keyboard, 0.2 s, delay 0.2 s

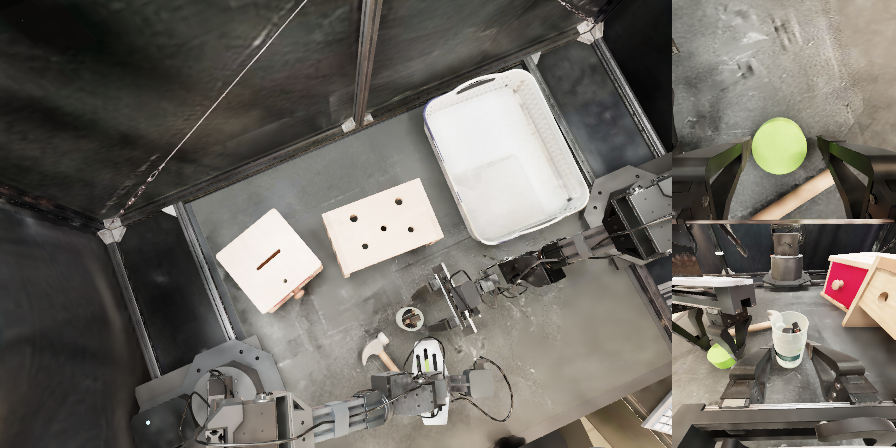R 160 1021 -21, -88 25 -40, -42 0 91, 46. L 197 1038 -133, 27 96 2, 9 0 -100, 59. Camera 1058, 0 99 17, 100 0 0

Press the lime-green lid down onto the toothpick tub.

R> x45
